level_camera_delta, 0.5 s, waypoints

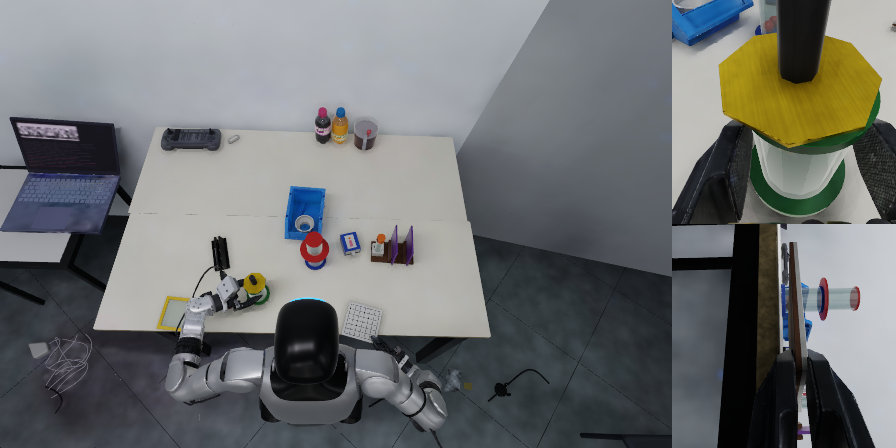R 139 1118 220, -73 -1 69, 1 -100 0, 6. L -215 1057 351, 80 36 48, 52 -2 -85, 52. Camera 1129, 2 88 48, 100 -2 0

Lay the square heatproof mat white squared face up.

R498505498500499499494 L500500500500500500459
